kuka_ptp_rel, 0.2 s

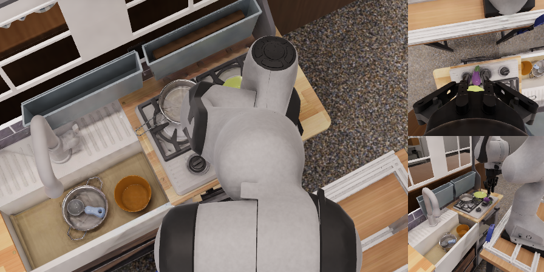R joints -44 -18 15 -170 10 148 106, 253 -154 99, -7 5 -100, 16 99 4, 32. Camera -61 124 1433, 26 -13 -96, -46 -89 0

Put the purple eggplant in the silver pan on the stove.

PTP_REL {A1 1.94, A2 6.78, A3 -1.71, A4 0.57, A5 4.87, A6 6.47, A7 -5.21}
GRIP(40.8)
